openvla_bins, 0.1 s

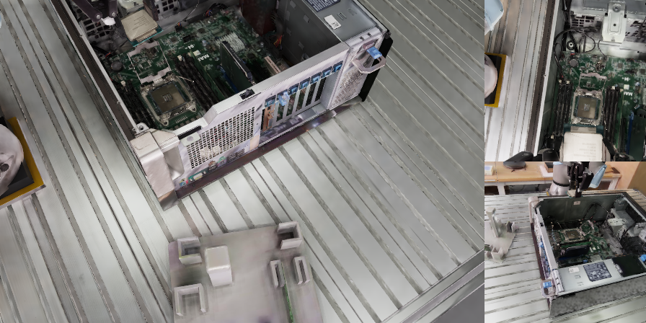R -139 -185 517, 0 45 89, 79 -55 28, 45. Camera 614, 0 -45 -89

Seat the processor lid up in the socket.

131 126 137 127 130 131 86
